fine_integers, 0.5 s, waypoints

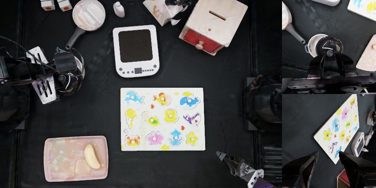R -165 -262 92, 40 60 -69, 36 59 72, 42. L 75 241 87, 8 -22 -97, -94 -34 0, 22. Camera -12 3 677, 7 -2 -100, 1 -100 2
-16518,-26150,9228,7454,25863,11005,4203,7497,24126,8722,24497,-17202,2924,2221

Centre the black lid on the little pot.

-16506,-26135,9221,7456,25856,11010,4204,10486,24412,9536,24413,-17163,3072,0
